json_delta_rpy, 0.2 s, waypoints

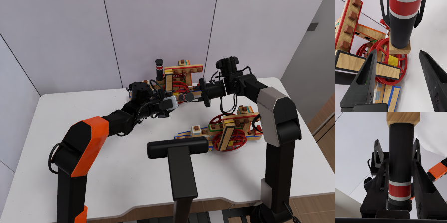R 396 -88 187, 13 92 -37, -72 -17 -68, 27. L 405 -46 170, 53 -77 -34, -70 -18 -69, 52. Camera -175 45 830, 62 -7 -78, -11 -99 0

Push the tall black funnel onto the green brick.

{"right": {"position": {"x": 0.0, "y": 0.1, "z": 0.1}, "grip": 0.00}, "left": {"position": {"x": 8.3, "y": -12.0, "z": -7.6}, "rotation": {"roll": 0.1, "pitch": 0.1, "yaw": 0.0}}}
